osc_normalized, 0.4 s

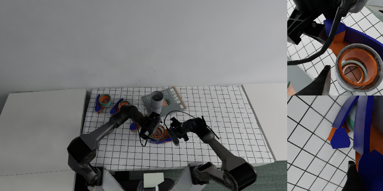R 216 -161 156, 20 29 -94, 78 53 33, 42. L 204 -51 220, -12 -62 -78, -79 53 -30, 97. Camera -95 20 1066, 52 -1 -85, -1 -100 0

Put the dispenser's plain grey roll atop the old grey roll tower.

[-0.007, -0.006, -0.004, -0.002, 0.012, 0.003, 1.00, 0.004, -0.026, -0.090, -0.026, -0.004, 0.048, -1.00]
